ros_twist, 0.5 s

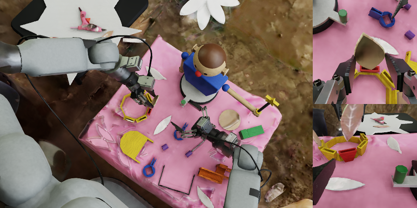R 435 116 83, 1 97 -26, 100 -1 0, 100. L 396 214 117, 9 -54 -84, -88 -44 18, 40. Camera 158 -1 1275, 20 16 -97, 64 -77 0

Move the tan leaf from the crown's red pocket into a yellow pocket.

right_twist: {linear: {x: 0.000, y: 0.000, z: 0.000}, angular: {x: 0.00, y: 0.00, z: 0.00}}
right_gripper: {position: 0.100}
left_twist: {linear: {x: 0.030, y: 0.032, z: 0.029}, angular: {x: 0.09, y: -0.20, z: 0.62}}
left_gripper: {position: 0.000}
